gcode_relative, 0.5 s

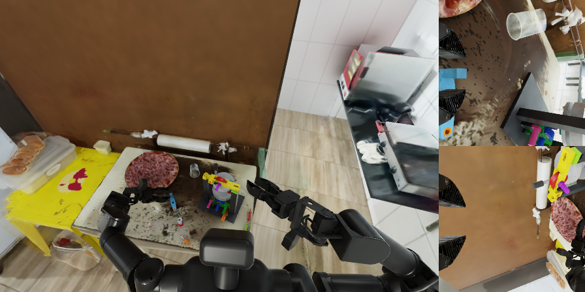R 280 -88 594, 71 65 -28, -55 76 34, 36. L 527 351 52, 35 -79 -50, -91 -40 0, 40. Camera -121 26 1207, 68 1 -73, 4 -100 2

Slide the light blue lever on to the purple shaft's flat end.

T2 G91 G1 X2.4 Y-4.8 Z-8.6 A0.0 B0.0 C0.0 S39.7
